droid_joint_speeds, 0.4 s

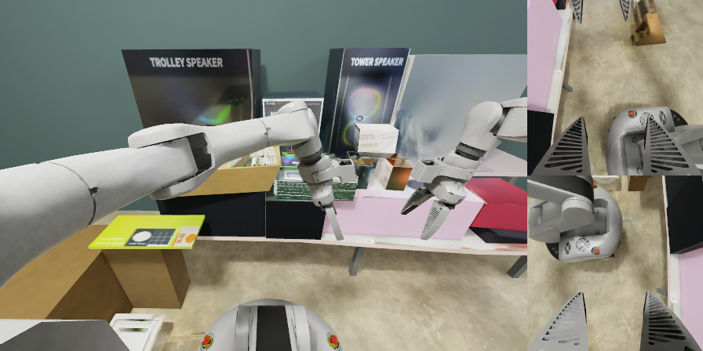R joints 15 -70 -114 -70 20 1 77, 263 -448 848, 1 21 -98, 100 -5 0, 100. L joints 9 0 77 -63 -14 50 -66, 262 -203 848, -5 -40 -91, -99 12 0, 100. Base. Camera -238 24 1312, 87 0 -50, 0 -100 0

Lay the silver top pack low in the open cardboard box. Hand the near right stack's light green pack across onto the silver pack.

[0.00, 0.00, 0.00, 0.00, 0.00, 0.00, 0.00, 0.15, 0.00, 0.00, 0.00, 0.00, 0.00, 0.00, 0.00, 0.15, 0.049, 0.007, 0.000]
